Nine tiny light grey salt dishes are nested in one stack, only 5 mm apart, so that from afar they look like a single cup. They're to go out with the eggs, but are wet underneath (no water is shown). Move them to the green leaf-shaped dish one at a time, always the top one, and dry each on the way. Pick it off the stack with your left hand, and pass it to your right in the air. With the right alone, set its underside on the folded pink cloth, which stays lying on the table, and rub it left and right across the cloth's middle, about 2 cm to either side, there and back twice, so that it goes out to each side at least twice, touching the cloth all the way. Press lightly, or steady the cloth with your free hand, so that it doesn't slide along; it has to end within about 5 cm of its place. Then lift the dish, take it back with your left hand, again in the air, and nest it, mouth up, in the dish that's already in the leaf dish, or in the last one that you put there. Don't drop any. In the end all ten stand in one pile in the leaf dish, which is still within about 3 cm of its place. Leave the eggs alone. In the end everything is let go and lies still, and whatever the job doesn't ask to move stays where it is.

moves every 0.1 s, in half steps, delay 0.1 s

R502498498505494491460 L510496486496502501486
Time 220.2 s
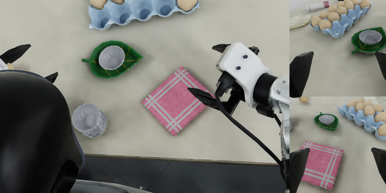C563 R481656331421529554556497583082e515644260 L407658347568524569567517428082e381644268

R501496496512488482460 L521492475492504503486
R505492489525476464460 L545486447485510506492
R506488485533466449471 L564482426479514509500
R503486481540460440484 L578490410473516510500
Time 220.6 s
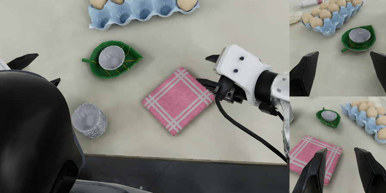C563 R482655329421535550546482587030e517642261 L412658340570531564564513424068e379643265

R499486480542456438495 L582496408473516510500
R495488478542456438500 L575508415475516508500
R493490479542456438500 L568518420475514508500
R487494480542456438500 L549520443481510507500
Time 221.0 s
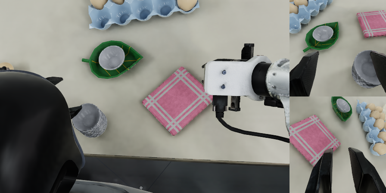C563 R482654326425551541515453587020e521638262 L424657326573543553557506418068e377640259

R485496482542458438500 L533520459487508506500
R484500484542458438500 L515514480492504503500
R484502486542458438500 L505508489
R482504488542458438500 L499506496
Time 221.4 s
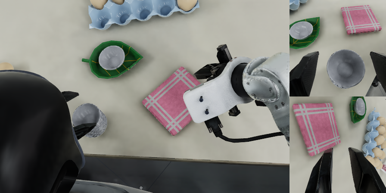C563 R480654322439570538467434567020e523633264 L430660318574549545552500415068e377639258

R482504488542458438500 L500504498
R484506490538462440500 L500504498
R487506494535466445500 L500504498e492488501
R494506497525476460500 Le490488501
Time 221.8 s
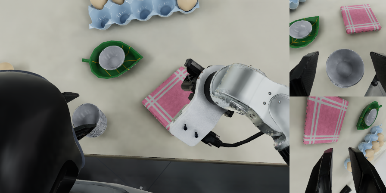C563 R477654321456579543429440538020e524631267 L430660318574550545552500415068e377639258

R498506498516484473500
R500504500508492487500
R502500502503498494500
hold
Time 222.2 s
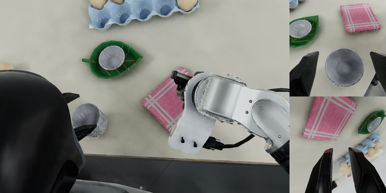C563 R476655320463581546418448524020e524631268 L430660318574550545552500414068e376638258

hold
hold
L498512498
L497524496
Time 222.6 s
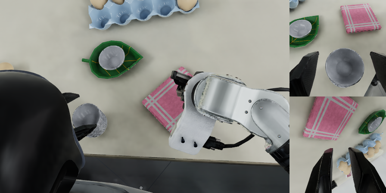C563 R476655320464581546418449524020e524631269 L430660318574550545552500415068e376638258

L496530499
L498528500
L500516500
L500508500
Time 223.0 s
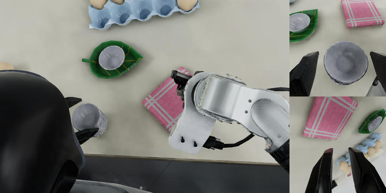C563 R476655320464581546418449525020e524631269 L430665317574550545552499415068e376638256

hold
hold
hold
hold
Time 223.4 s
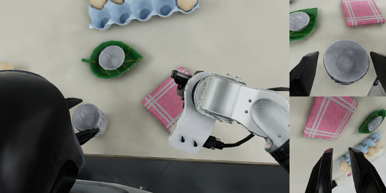C563 R476655320464581546418449525020e524631269 L430665317574550545552499415068e376638256

L500500500500500500477
L500500500500500500477
L500500500500500500488
L500500500500500500490
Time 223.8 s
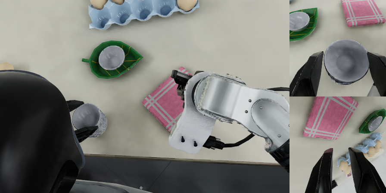C563 R476655320464581546418449525020e524631269 L430666317574550545552499415056e376638256

L500500500500500500490
L500500500500500500490
R504500497 L500478500
R509500493 L500460500
R511500490 L525448505500506500490
R505498491 L548450509502514500490
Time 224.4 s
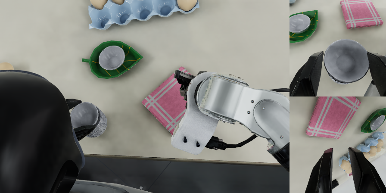C563 R478655320465581547417450526020e524630268 L430663317574551545552499415056e376638257

R499498494 L587470514500522500490
R497498496 L613494514494526501490
R497500496 L629514514492530501490
R497500496 L629530510488530504490
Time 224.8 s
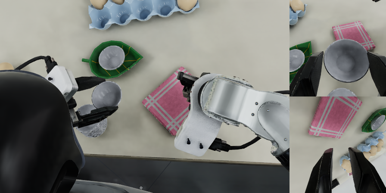C563 R479655319465581547418449525020e525630266 L447654322581547536539503408056e381641276

R497500496 L617534512491528507490
R497500496 L605532516495524509490
L575528514499516506490
L550520511501510504490
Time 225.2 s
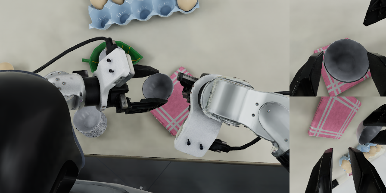C563 R479655319464581546418449525020e525630266 L468658324585549520523499403056e394644292

L523508509
L511496507
L505492505
L505490505
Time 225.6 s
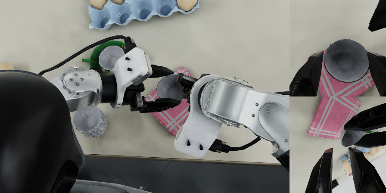C563 R479655319464581546418449525020e525630266 L472661324584551516520498402056e398644295

L505490507
L505488507
L503490506
L502494502
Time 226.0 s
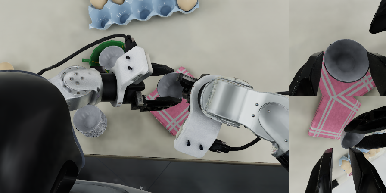C563 R479655319464581546418449525020e525630266 L472660325585551517520499402056e398644295

hold
hold
hold
hold
hold
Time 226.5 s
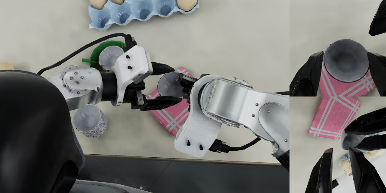C563 R479655319464581546418449525020e525630266 L473660325585550517520499402056e398644295

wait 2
R495506507
R492512513
R487528524
R484538531
R486534526
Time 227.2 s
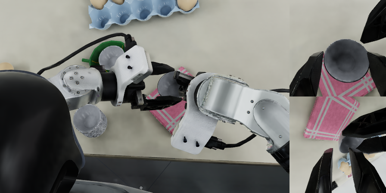C563 R477657321463580546418448525020e524631268 L473660325585550517520499402056e398644295

R492526517
R499514508501500496479
R499506504502500498479
R498502502502500500493
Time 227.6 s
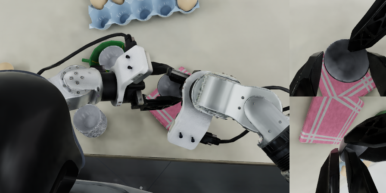C563 R475662324464581546418449525005e521634270 L473660325585550517520499402056e398644295

hold
hold
hold
L500498500500502500514
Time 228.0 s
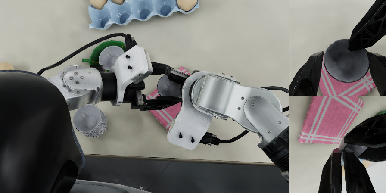C563 R475662324464581547418449525004e521634270 L472660325585550517520499402056e398644295

L500500500500502500513
L500500500500500500508
L496506503
L496506501
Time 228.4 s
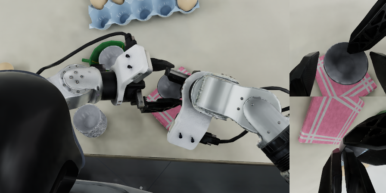C563 R475662324464581547418449525004e521634270 L473659325585550517519500402067e398644296

L498504500
R500514500 L490498497
R498528500 L481490497
R498554500 L467474493
R500570500 L460462487
R502562500 L466468489
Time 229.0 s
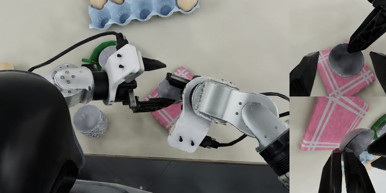C563 R474668324463580547418448525004e520636269 L468657325584551518521500402067e395643295

R502544502 L479476491
R500522500 L489488495
R500510498 L495494497
R501508494
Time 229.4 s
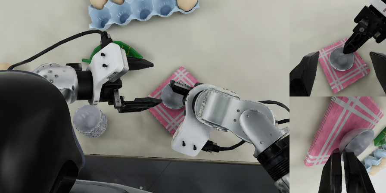C563 R474674325463580548418447524004e519639268 L465653324585550518520500402067e392641294

R501508494
R501510494
R501508494
R501508494
R503508494
R491508495
R483508496
R477508497
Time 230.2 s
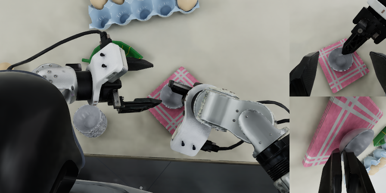C563 R473674325463579548419447524004e518639268 L465653324585550517520500402067e392641294

R475508495
R475508495
R477508495
R503508492
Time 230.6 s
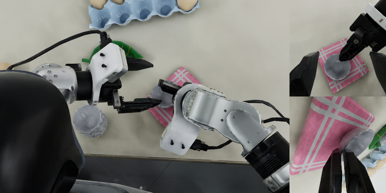C563 R469674326463579549419447524004e516641269 L465653324585550517520500402067e392641294

R527508488
R559508486
R579506485495500495496
R575506487495500497496
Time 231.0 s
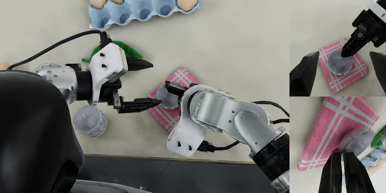C563 R473674325462579549419447523004e518639268 L465653324585550517520500402067e392641294

R561506489
R523508493
R494508497
R475508497
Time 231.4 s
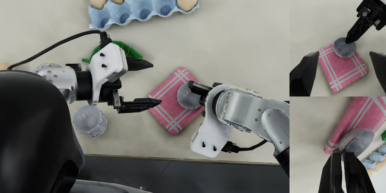C563 R481674324462579548418447523004e522634265 L465653324585550517520500402067e392641294

R467508497
R465508495
R465508495
R465508495
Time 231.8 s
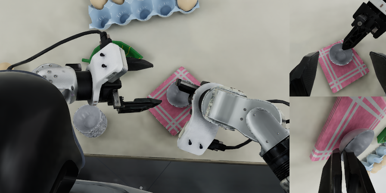C563 R476674325463579549419447524004e520638267 L465653324585550517520500402067e392641294

R465508495
R465508495
R465508495
R495508491
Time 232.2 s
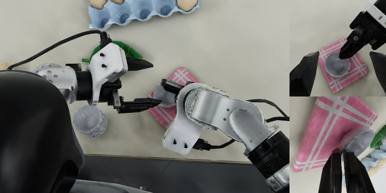C563 R470674326463579549419447524004e517640269 L465653324585550517520500402067e392641294

R523508489
R557508486
R577506485
R575506485
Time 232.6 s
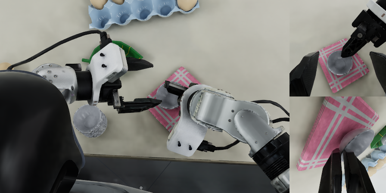C563 R473674325462579548418447523004e519638268 L465653324585550517520500402067e392641294

R563506487
R523508493
R494506497
R474508500
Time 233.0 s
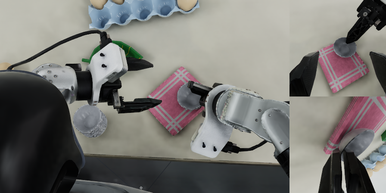C563 R481674324462579548418447523004e522634265 L465653324585550517520500402067e392641294

R467508497
R475494495
R483478492
R483448494 L508506503500500500505
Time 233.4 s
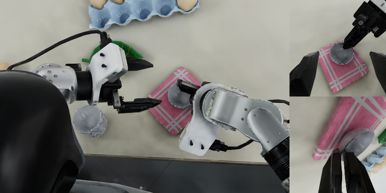C563 R477674324464580547418449525004e520636267 L465653324585550517520500402067e392641294

R480422503 L517514506500500500505
R487430506 L534528509
R490452501 L544536514
R496476501 L538532513
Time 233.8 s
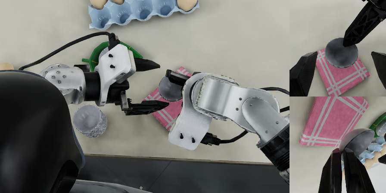C563 R475664324465581546417450524004e521634271 L468656324585550516520498402072e394642295

R498484500 L526524511
R500492502 L513510508
R500492502 L509500505
R500494502 L505496503
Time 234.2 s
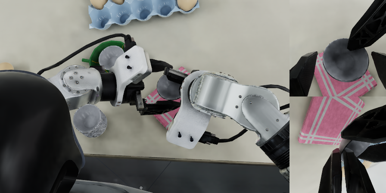C563 R474662324464581546417450525004e521634271 L472661325585551516520498402072e398644295

R500494502 L504496501
R498494502 L504496501
R498496502 L504496501
L504496501
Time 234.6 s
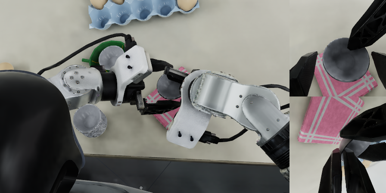C563 R474662324464581546417449525004e521634271 L472660325585550516520499402072e398644295

hold
hold
hold
hold
L500500500500500500473
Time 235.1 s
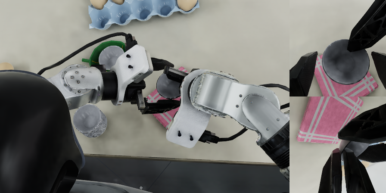C563 R474661325464581546418449525004e521634271 L473660325585550517520499402072e398644296

L500500500500500500473
L500500500500500500485
L500500498498502500490
L500500498498502500490
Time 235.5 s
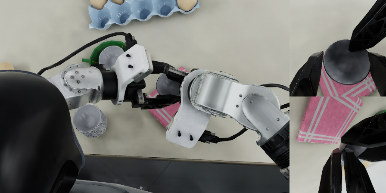C563 R474661325464581546418449525004e521634271 L473660326585550518520500402056e398644296

L500500498500502500490
R500500500500500500516
R500500500500500500516
R500500500500500500512
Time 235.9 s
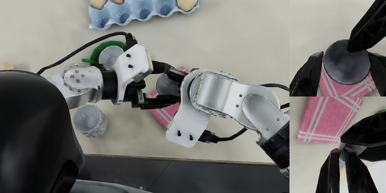C563 R474661325464581547418449525012e521634271 L473660325585550516519499402056e398644296

hold
hold
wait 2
R509486489
R515470480
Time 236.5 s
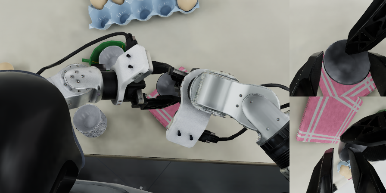C563 R475661325464581547418449525019e521633271 L473660325585550516519500402056e398643296

R515464476 L484498514498492500490
R511464478 L469496527498486500490
R506480487 L435494558500474498490
R503492492 L410494579500464498490
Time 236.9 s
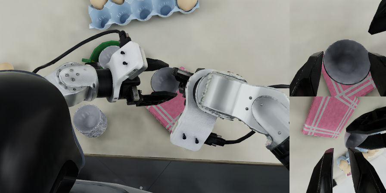C563 R477655321464580547417449524019e524630269 L469660329583551521525500403056e396643295

L394498596500458498490
L395502598499456496490
R504504497 L403522588499458496490
R504504497 L412536579500462498490
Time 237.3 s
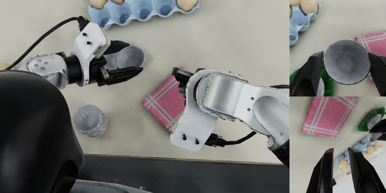C563 R477654321463580547418448524019e524630269 L451661344576551541548499412056e390642292

L437538555502472500490
Re504490501 L460534534502480500490
Re504490501 L484518516502490500490
L491506509
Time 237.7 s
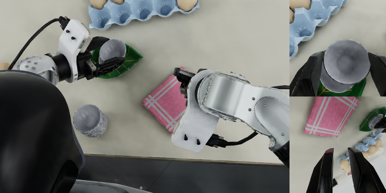C563 R478655321464581547418449525019e525629268 L442668352569550552561499420056e389643289

R496500501 L495500505
L499498504
L496500503
L496500503
